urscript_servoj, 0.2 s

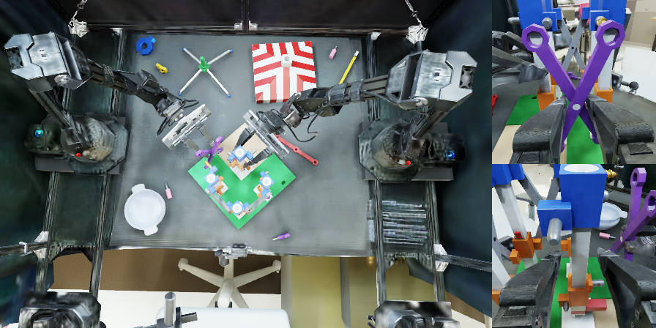R joints -16 14 37 -69 -62 36, -65 -1 164, -68 72 -17, 73 69 0, 37. L joints 26 16 50 73 -82 -22, -44 83 150, -72 -69 -2, -69 72 1, 19. Camera -218 -22 935, 18 1 -98, 3 -100 0
servoj([-0.2719, 0.2411, 0.6387, -1.2075, -1.0853, 0.6208]) # right
rq_move(101) # right
servoj([0.4466, 0.2713, 0.8801, 1.2687, -1.4283, -0.3913]) # left
rq_move(174) # left

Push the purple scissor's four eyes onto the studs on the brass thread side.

rq_move(103) # right
servoj([0.4052, 0.2953, 0.8414, 1.2478, -1.4448, -0.3808]) # left
rq_move(255) # left
